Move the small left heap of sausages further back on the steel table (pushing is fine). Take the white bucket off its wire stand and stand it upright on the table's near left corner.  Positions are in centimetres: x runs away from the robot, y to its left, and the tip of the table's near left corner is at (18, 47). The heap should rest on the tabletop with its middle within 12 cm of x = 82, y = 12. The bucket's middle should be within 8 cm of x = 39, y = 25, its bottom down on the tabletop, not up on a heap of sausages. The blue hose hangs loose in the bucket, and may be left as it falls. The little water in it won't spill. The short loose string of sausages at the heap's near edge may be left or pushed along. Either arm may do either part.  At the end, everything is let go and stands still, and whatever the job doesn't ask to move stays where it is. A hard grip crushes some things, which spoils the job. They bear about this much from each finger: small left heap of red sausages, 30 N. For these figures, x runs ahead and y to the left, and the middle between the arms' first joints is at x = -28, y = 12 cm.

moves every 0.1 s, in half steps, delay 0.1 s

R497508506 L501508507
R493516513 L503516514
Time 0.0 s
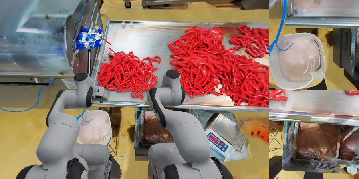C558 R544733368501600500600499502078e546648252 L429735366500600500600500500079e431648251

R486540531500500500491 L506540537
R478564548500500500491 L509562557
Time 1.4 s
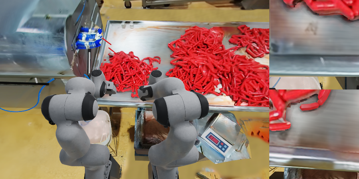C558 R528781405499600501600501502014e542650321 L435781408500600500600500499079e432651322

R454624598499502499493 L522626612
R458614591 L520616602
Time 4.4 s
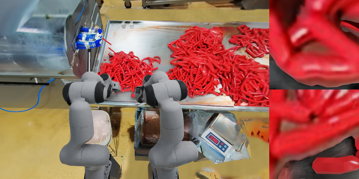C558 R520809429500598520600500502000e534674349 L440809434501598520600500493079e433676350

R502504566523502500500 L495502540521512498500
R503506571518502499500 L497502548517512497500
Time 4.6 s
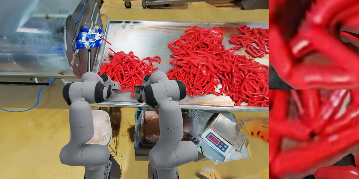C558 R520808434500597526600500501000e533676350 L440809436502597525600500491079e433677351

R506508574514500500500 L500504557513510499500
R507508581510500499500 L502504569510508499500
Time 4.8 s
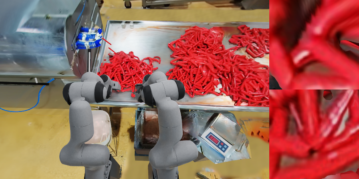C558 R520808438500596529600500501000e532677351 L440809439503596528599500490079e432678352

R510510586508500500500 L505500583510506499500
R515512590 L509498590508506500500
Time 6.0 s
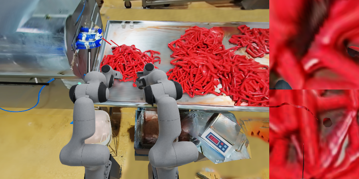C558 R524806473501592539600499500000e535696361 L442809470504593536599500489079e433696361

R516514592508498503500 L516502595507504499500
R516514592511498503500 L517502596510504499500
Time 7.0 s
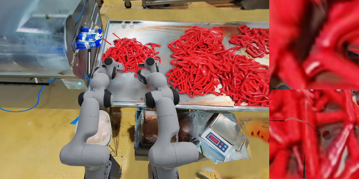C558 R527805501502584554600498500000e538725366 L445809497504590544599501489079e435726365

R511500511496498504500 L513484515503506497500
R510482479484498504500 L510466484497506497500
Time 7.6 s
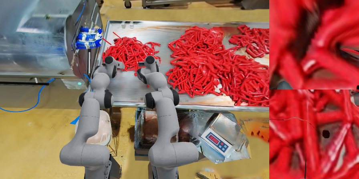C558 R526802499502587549600498500000e538720366 L447804496504590543599501488079e435720365

R505446426469498503500 L493442425483504500500
R507466439476496504500 L493462439487502499500
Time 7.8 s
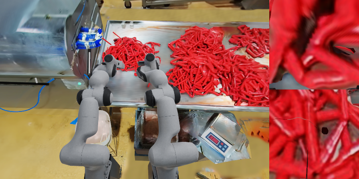C558 R526797496502590544600498499000e537713365 L446800493504591541599501488079e435712365

R505482452482496504500 L494478452490502499500
R507494462486496506500 L497488463493502499500
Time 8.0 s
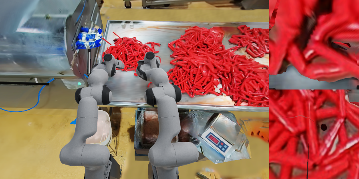C558 R526795494502591542600498499000e537709365 L446798491504592539599501488079e434708364

R508496469487496504500 L497492472494502497500
R508494475490496504500 L497492477
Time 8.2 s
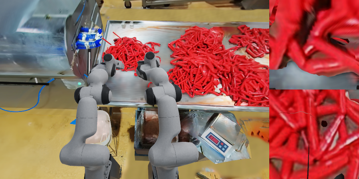C558 R526796493502591541600498499000e538708365 L446798489504592538599501488079e434706364

R508490477490496504500 L497488480
R507488482493498504500 L497490483
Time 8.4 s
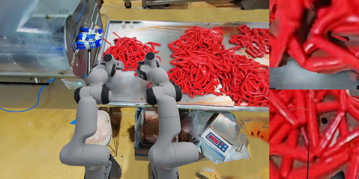C558 R526796492501592540600498500000e538707364 L446798489504592538599501488079e434705363

R507490487494498503500 L500494486
R503494492 L503500489
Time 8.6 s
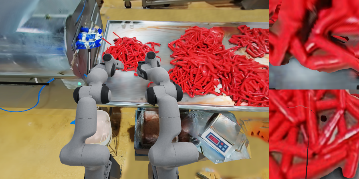C558 R527795491500592538600499501000e538705364 L445797488504593538599500488079e434704363

L503504494
R497506500 L503506497
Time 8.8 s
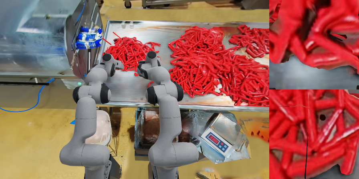C558 R527794490500593537600500501000e539703364 L446796487505593537599500488079e434702363

R499506504 L501506501
R500504506 L499502504
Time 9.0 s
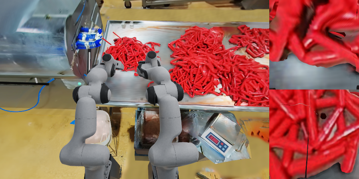C558 R527795489500593537600500501000e539703364 L446797486505593536599500487079e434702363

R500504506 L500500506
R501502507 L500500506
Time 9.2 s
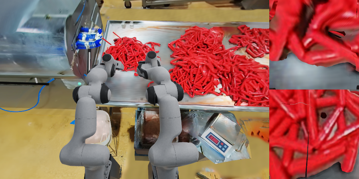C558 R527795489500593537600500501000e539703364 L446797486505593536599500487079e434702363

R501502507 L500500506
R500502506 L500500506
R500502506 L500502506
R500502506 L500502506
R501502507 L500502506
R496502496500500500514 L497500492
R491502486500500500506 L494500480499498501500
R476500456494500500506 L484500442493496501500
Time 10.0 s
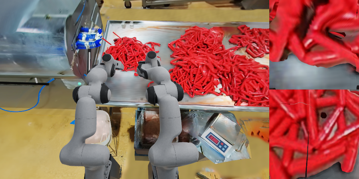C558 R527795489500593537600500501009e539703364 L445797487505593537599500487079e434702363

R460500427492500500500 L476500405487494501500
R442494389487500501509 L464494360483492503495
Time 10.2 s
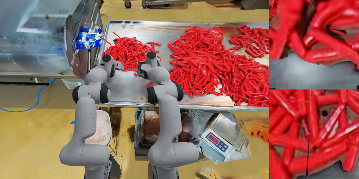C558 R525796487499594535600500502004e538702363 L445798483505593535599499487079e433699362

R431486359484500501506 L457486328480490503495
R429478339484502501509 L451478305477488503500
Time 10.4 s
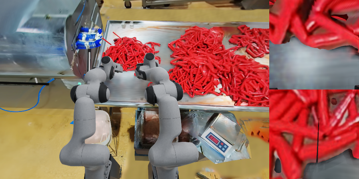C558 R520797481499595531600500504009e536697362 L442799475505595532599499488070e432693360

R431474328483502500507 L448474291476486502500
R436472321483502500509 L448472285477484503500
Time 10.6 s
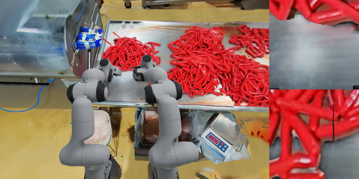C558 R515797473498596528600501504013e534692360 L440799466504596528599499490071e431687357

R440472319483502500506 L448474285477484503500
R441474318483502500509 L450476287477484503496
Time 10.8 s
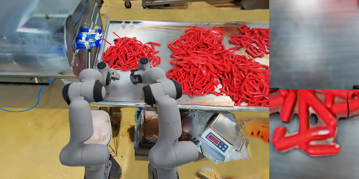C558 R508797460498597522600501506019e531684355 L435798450503598521600499492071e430676351

R441474321484502501507 L451476288479484502500
R440476322484504501509 L452476292480482503495
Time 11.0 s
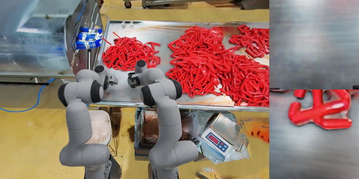C558 R502796449498598517600501506025e530678351 L432797437502599516600499495064e429670345

R441476323484504501506 L452474295480482503500
R440476325484504501509 L451476299482482501500
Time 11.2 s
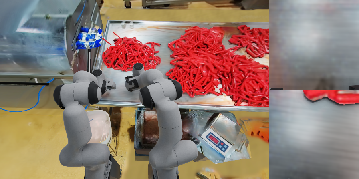C558 R497796438497599513600502507029e528673347 L429797423501599510600499497064e428664340

R441476326484502501506 L450476304482484501500
R441478332486502500508 L440482314484484501500
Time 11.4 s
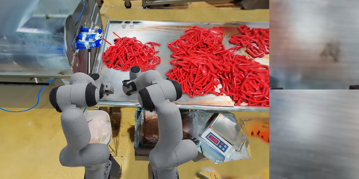C558 R491795427497600508600503507035e526669343 L425797410501600505600499501064e427659334

R440480336486502500506 L430488321486486500500
R437486348489502500508 L417496333490486499496
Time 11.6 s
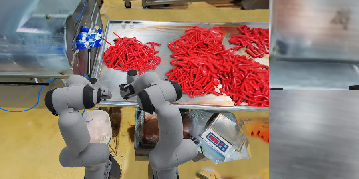C558 R486795416496600504600503508039e525665339 L420796398501600501600499504064e426655329

R433492357490500501505 L405504343492488497500
R429502373494500500505 L395510353494490497500
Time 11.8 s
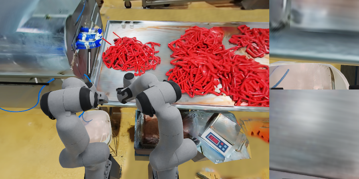C558 R481795409496600501600504509042e524664337 L416797390502600499600498507060e424653326

R423510387497498500500 L390516360496490496500
R418516399500498503505 L391518366496490496500
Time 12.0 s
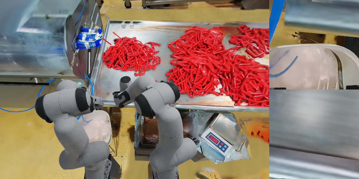C558 R473796399496600498599504510044e521662334 L405799377503600496599497510058e420652323

R415520404501498504500 L391520369496490496500
R413526411501498504505 L393522372496490496500
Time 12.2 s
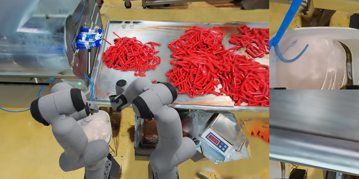C558 R466797392495600498599505513047e518663332 L396801368505600495599496512058e415652321

R413532414503498503500 L393524375496492496500
R411536417503496503505 L405524386496492496496
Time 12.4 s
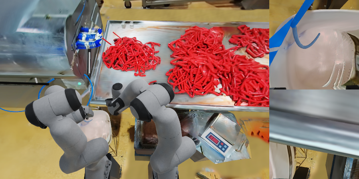C558 R459799386494600497599506514049e515663331 L387802359506600494599495515058e411652319

R408538417504496504500 L413526397496492496500
R415536427503496506500 L439524422497494497500
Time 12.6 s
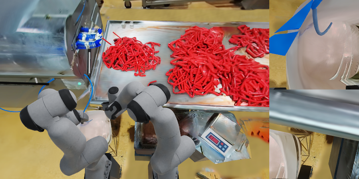C558 R454801381494600497599507516051e512664331 L381803353507600494599494516054e407652317

R421532438 L457520444
R440524458 L480516466
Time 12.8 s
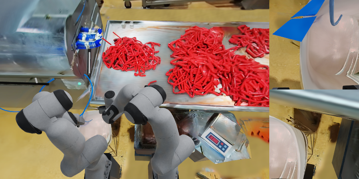C558 R446804374492600497598508518051e508666330 L375805346508599494598493518051e404653316

R457518472 L493512482
R476512487 L500508489
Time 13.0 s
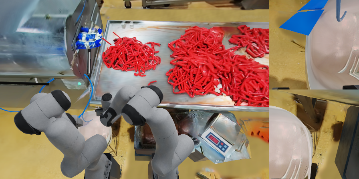C558 R442806371492600497598508518051e505668330 L374805345508599494598493518051e402653315

R489506494 L503508492
R496504499 L501506493
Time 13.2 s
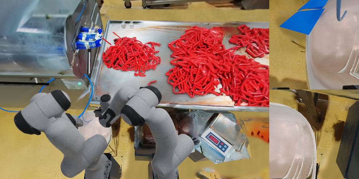C558 R441806371492600497598508518051e505668330 L374805345508599494598493518051e402653315

R497502497 L501506493
R497502497 L501506493
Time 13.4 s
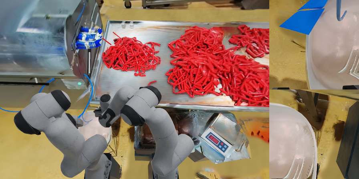C558 R441806371492600497598509518051e505668330 L374806345508599493598493518051e402653316

R499504496 L501504493
R499504496 L500502494
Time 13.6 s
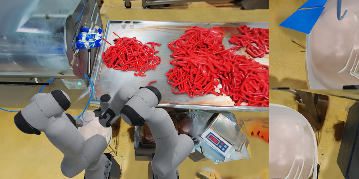C558 R441806371492600497598509517051e504669330 L374806344508599493598493518051e402654316

R501504496
R503502497
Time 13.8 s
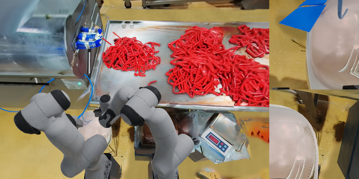C558 R440807371491600498598509517051e504669330 L374806344508599493598493518051e402654316

R504500499
R504498499
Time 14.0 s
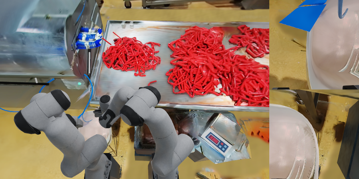C558 R440807371492600498598509517051e504669330 L374806344508599493598493518051e402654316

R504498499
R503498497
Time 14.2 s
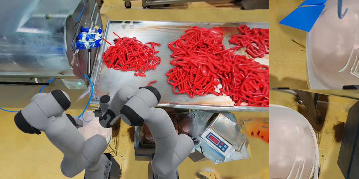C558 R441807371492600498598508517051e504669330 L374806344508599493598493518051e402654316

R503498497
R503496497
R501496499
R501496499
R501496499
R500508500 L500510500
R499518499 L500522500
R499548499 L499552499
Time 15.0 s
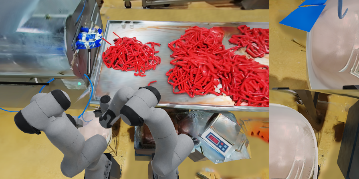C558 R441807371492600499598508517051e504669330 L374807344508599493598494518051e401654317

R496578499 L497580497
R494572500 L497574500
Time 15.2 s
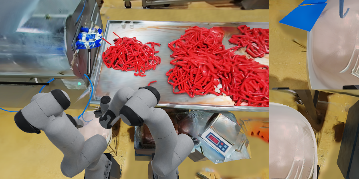C558 R441810370492600499598508517051e502671330 L374809343507600493598495518051e399656319

R490586501 L496588504
R484594507 L493598510
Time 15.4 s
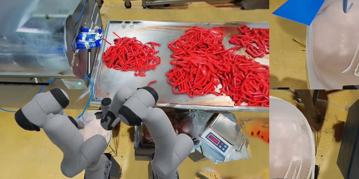C558 R442814369492600499598508517051e501673331 L375813342507600493598495518051e397659322

R483600511500498500493 L490604513500500497492
R482606513500498500493 L493610513499500496492
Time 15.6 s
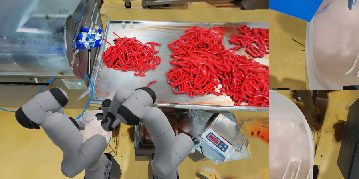C558 R442821368492600499598508517047e498678333 L374820342507599492598495519048e392665326

R483596514500500500488 L494600514500500494487
R483584514499500501495 L494588514
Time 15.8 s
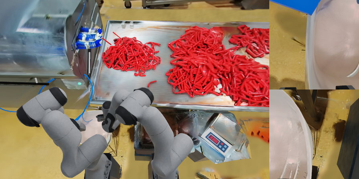C558 R442827368492600498598508518039e496683335 L374826341507599491598495519040e388671330

R483564514500500503487 L494570514503500497485
R483550514500500503495 L494554514503500497495
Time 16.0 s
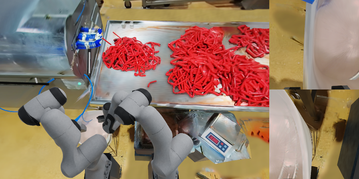C558 R442832368492600498598508518030e494686337 L374831341507599491598495519030e386676333

R486532514501500501487 L496536516503500497487
R493524513500500500495 L497522514
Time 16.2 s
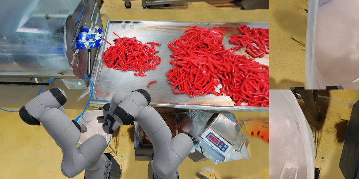C558 R441834368492600498598509518021e493688337 L374834341507599491598495519021e384678334

R493516513500500500490 L497514514503500497489
R497514514 L497510514
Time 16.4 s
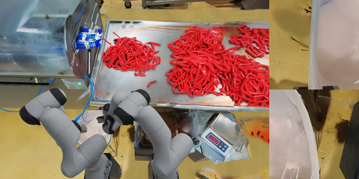C558 R440834369491600499598509518013e493689337 L374834342507599491598495519013e384679334

R496514513499500499495 L499508513503500497495
R499514513 L499508510
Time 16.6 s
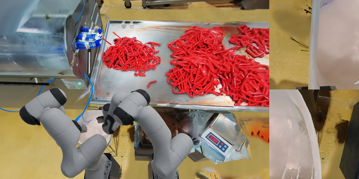C558 R440834369491600499598509518009e493689337 L374834343507599491598494519007e384679334

R500514511 L499506504
R503514511 L496504501
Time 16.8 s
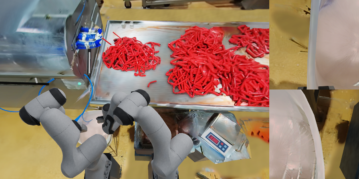C558 R440834369491600499598509519005e493689337 L374835343508599492598494519004e383679334

R503514511499502499495 L496502501501502499496
R503514511499502499495
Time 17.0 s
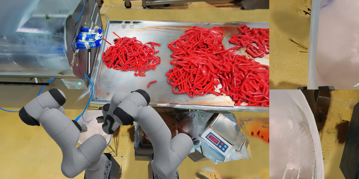C558 R439834369491600499598509519004e493689337 L374835343509599492598493519004e383680333

R503514511
R503514511
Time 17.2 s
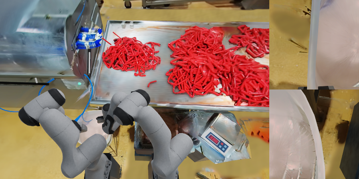C558 R439834369491600499598509519004e493689337 L374835343509599493598493519004e382680333

R503514511
R503510511 L497496500
R503506511 L497492500
R503494511 L497482500
R503484511 L497470500
R503464511 L497452500
R503446511 L497432500
